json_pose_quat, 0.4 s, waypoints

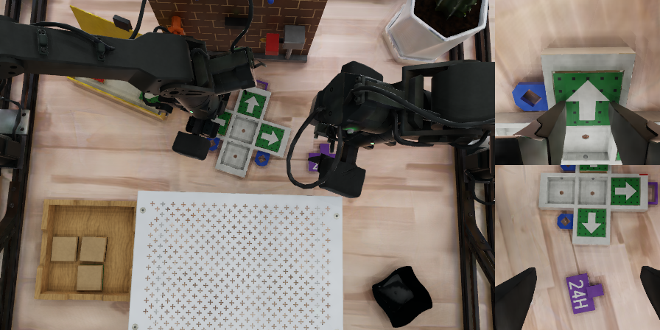R 18 -126 152, 5 43 -90, 98 -21 -5, 75. L 74 50 31, -5 -19 -98, 96 -27 0, 28. Camera -116 -12 742, 14 0 -99, 3 -100 0
{"right": {"position": [0.018, -0.126, 0.152], "rotation": [0.158, -0.763, -0.608, -0.155], "gripper": 0.075}, "left": {"position": [0.074, 0.050, 0.031], "rotation": [0.058, 0.794, 0.600, -0.078], "gripper": 0.028}}

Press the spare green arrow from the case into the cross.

{"right": {"gripper": 0.076}, "left": {"position": [0.074, 0.050, 0.023], "rotation": [0.056, 0.794, 0.600, -0.077]}}
